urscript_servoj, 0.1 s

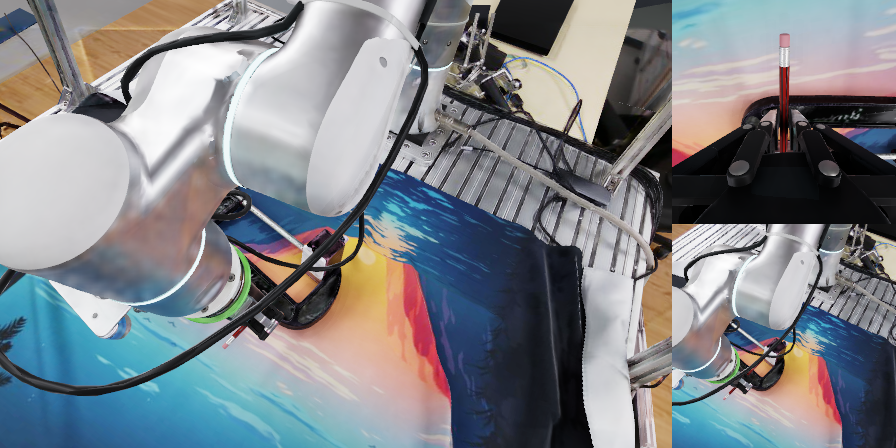R joints 11 -46 -4 75 10 9 15, 604 23 73, -37 7 -92, -18 -98 0, 7. Camera 852 202 695, -57 -21 -79, -49 87 12
servoj([0.1920, -0.7979, -0.0737, 1.3082, 0.1758, 0.1623, 0.2620])
rq_move(235)

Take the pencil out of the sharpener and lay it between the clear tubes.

servoj([0.1928, -0.7769, -0.0751, 1.3041, 0.1716, 0.1434, 0.2658])
rq_move(255)
